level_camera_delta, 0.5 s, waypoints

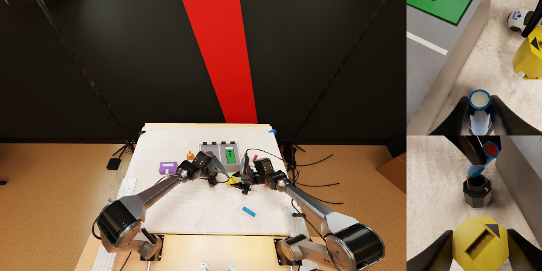R 134 774 339, -73 65 21, 27 0 96, 46. L 38 759 372, 49 82 31, 51 2 -86, 18. Camera 876, -2 77 63, 100 3 0

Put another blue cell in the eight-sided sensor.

R500500500500500500454 L504496502501500497482
